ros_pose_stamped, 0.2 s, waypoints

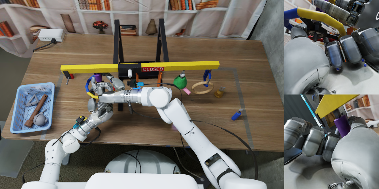R 490 189 307, 72 61 33, 56 -79 25, 25, tips -55 -144 235, -53 -177 234, -27 -142 137, -6 -144 132, 16 -145 128. L 482 190 234, 58 6 81, 10 -100 0, 47, tips -53 141 228, -52 201 229, -21 153 128, -1 156 123, 20 157 118. Camera 0 -1 1015, 50 1 -87, 2 -100 0
right_pose: {position: {x: 0.4897, y: 0.1886, z: 0.3069}, orientation: {x: -0.513, y: -0.270, z: -0.796, w: 0.175}}
right_gripper: {position: 0.0245}
right_thumb: {thumb_x: -0.0545, thumb_y: -0.1437, thumb_z: 0.2349}
right_index: {index_x: -0.0534, index_y: -0.1766, index_z: 0.2341}
right_middle: {middle_x: -0.0267, middle_y: -0.1421, middle_z: 0.1367}
right_ring: {ring_x: -0.0058, ring_y: -0.1436, ring_z: 0.1321}
right_little: {little_x: 0.0160, little_y: -0.1450, little_z: 0.1284}
left_pose: {position: {x: 0.4816, y: 0.1896, z: 0.2341}, orientation: {x: -0.307, y: -0.014, z: -0.951, w: 0.046}}
left_gripper: {position: 0.0470}
left_thumb: {thumb_x: -0.0526, thumb_y: 0.1411, thumb_z: 0.2281}
left_index: {index_x: -0.0525, index_y: 0.2007, index_z: 0.2288}
left_middle: {middle_x: -0.0213, middle_y: 0.1529, middle_z: 0.1276}
left_ring: {ring_x: -0.0007, ring_y: 0.1562, ring_z: 0.1233}
left_little: {little_x: 0.0202, little_y: 0.1572, little_z: 0.1183}

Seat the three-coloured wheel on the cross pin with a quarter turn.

right_pose: {position: {x: 0.4917, y: 0.1886, z: 0.3041}, orientation: {x: -0.503, y: -0.293, z: -0.788, w: 0.202}}
right_gripper: {position: 0.0192}
right_thumb: {thumb_x: -0.0543, thumb_y: -0.1438, thumb_z: 0.2349}
right_index: {index_x: -0.0533, index_y: -0.1765, index_z: 0.2341}
left_pose: {position: {x: 0.4826, y: 0.1883, z: 0.2291}, orientation: {x: -0.311, y: 0.006, z: -0.950, w: -0.001}}
left_gripper: {position: 0.0280}
left_thumb: {thumb_x: -0.0526, thumb_y: 0.1410, thumb_z: 0.2282}
left_index: {index_x: -0.0523, index_y: 0.2004, index_z: 0.2288}
left_middle: {middle_x: -0.0213, middle_y: 0.1530, middle_z: 0.1275}
left_little: {little_x: 0.0201, little_y: 0.1573, little_z: 0.1182}
